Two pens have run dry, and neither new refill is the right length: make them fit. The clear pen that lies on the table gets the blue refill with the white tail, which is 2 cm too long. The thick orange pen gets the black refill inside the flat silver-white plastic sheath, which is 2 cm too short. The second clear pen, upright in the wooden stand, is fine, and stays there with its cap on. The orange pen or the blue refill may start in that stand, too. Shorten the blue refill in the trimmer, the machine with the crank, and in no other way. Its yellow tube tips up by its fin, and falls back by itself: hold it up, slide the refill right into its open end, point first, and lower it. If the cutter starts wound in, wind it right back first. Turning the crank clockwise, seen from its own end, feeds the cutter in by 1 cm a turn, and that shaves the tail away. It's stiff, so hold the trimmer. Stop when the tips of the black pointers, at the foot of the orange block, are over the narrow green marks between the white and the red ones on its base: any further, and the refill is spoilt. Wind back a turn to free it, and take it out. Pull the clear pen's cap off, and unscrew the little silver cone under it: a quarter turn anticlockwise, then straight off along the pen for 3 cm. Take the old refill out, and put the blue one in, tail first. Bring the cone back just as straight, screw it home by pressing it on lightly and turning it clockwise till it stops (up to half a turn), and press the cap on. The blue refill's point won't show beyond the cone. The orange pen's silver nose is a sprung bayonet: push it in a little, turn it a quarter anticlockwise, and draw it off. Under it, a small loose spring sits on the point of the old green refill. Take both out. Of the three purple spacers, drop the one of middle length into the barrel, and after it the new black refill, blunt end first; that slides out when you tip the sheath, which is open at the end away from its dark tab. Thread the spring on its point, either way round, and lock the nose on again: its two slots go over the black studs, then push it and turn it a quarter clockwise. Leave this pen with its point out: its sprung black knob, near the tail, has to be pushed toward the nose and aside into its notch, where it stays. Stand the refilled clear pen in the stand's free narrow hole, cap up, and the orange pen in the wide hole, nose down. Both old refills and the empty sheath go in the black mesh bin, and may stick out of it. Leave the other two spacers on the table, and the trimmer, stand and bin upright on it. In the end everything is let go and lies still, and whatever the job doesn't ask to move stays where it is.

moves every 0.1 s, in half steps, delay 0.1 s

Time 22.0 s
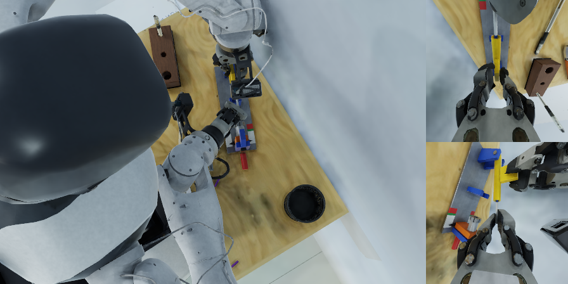C581 R516815322551556566534417544004e504771205 L512818344502598480401499485010e446718384

L499500494
L499500494
L499500494
L498500496
L498500496
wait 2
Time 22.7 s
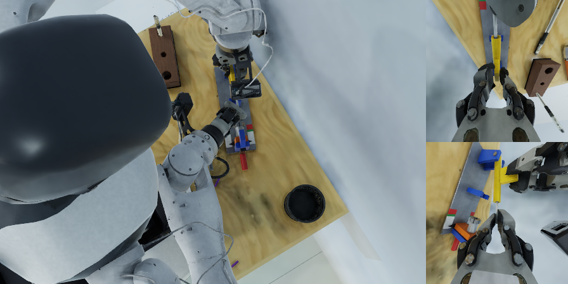C581 R516815322550556566534417544004e504771205 L512818343502598479401499485010e446718384

hold
R498500499498500499529
R498500499498500499529
R503498499500500500521
R503498499502500501505
R504498498
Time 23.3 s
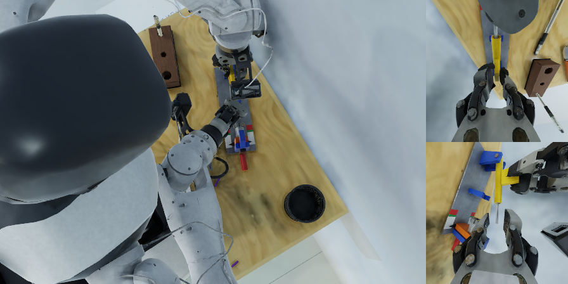C581 R515816322550556566533417545032e504771205 L512817343502598479401499485010e446718384

R506496499
R504496500
R491474476
R478452449
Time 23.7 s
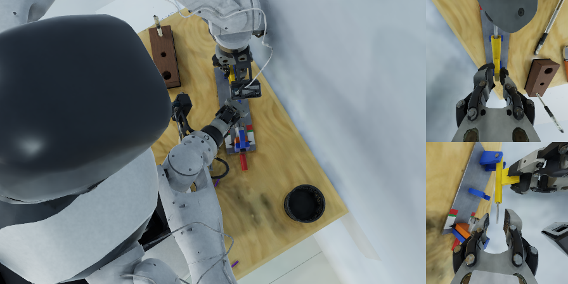C581 R515814320550556566534417545032e504770201 L512817343502598479401499485010e446718384

R466464418502506513500
R463482400504508524500 Le511484497
R477508394506514536500 Le512480496
R491526398508518545500
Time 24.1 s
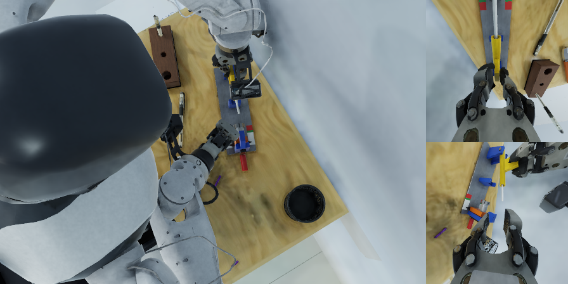C581 R508811302544562565550423540032e504764187 L512817343502598478401499485010e448716383

R516544421507520546500 L503504499513500501491
R531558442505520548500 L503506495524500503491
R549562460505522548500 L501508494530502505491
R554566465507522546500 L501508494530502505491e546488467
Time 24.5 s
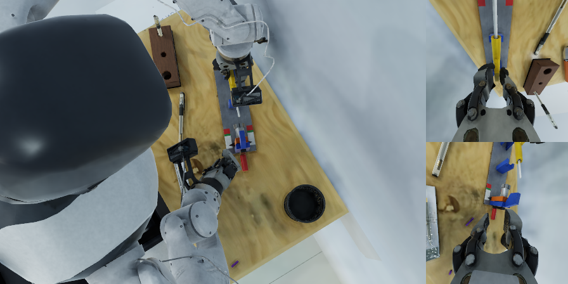C581 R510822290526573564580447528032e505754175 L512819341500600492401499484010e453715380

R552554473506518536500 L503508495528502504491
R544548475503516530500 L503508495528502504491
R530532486502510520500 L504508498527500502491
R523520489501506510500 L504508498524502503491
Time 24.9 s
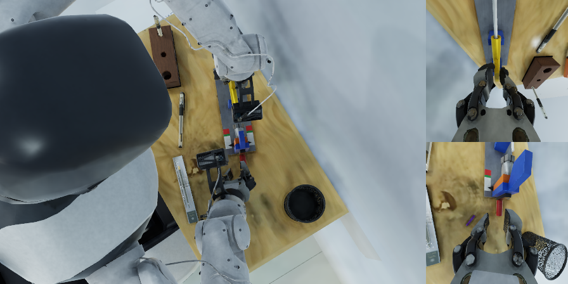C581 R517832286514575564593467518032e507751173 L512820340497599511401499484010e461714373

R513506494501504506500 L504506500518502502491
R509500496 L503504502512500500491
R506498499 L502502504
R506500499 L502502504
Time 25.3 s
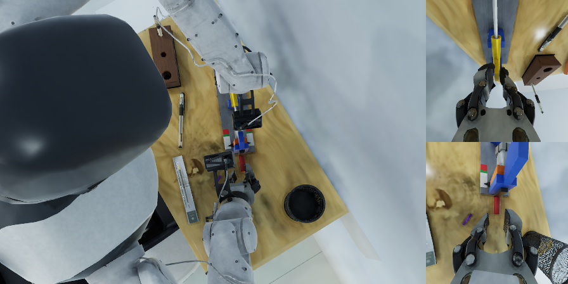C581 R518833285513575565594469516032e507751173 L512821339496598519401499485010e464715369

R506500499 L502502504
L502502504
L502502504
L502502504
L502502504
L502502504
L502502504
L502502504
L502502504
L502502504
L502502504
L502502504500500500521
L502502504500500500521
L503502507503498499516
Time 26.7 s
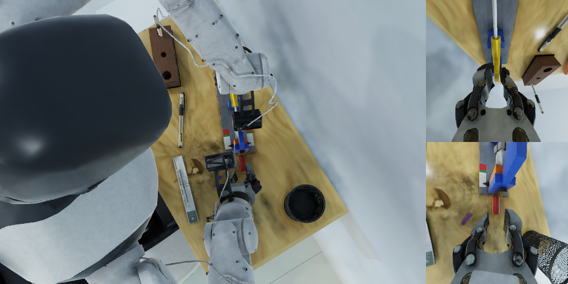C581 R519833285514575565594469516032e507751173 L512821339496598519401498485027e465715369

L503500507
L503500507
L503500507
L503500507
